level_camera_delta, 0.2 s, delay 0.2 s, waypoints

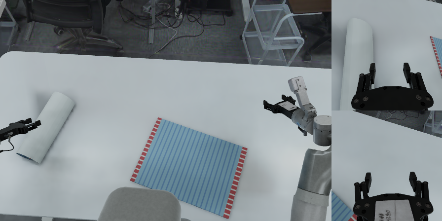R 423 973 570, -25 59 77, 95 -1 32, 70. L -488 1006 491, 56 50 66, 82 -44 -37, 51. Camera 1176, 1 88 48, 100 -1 0

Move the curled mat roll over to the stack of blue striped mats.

L479519454493499486491
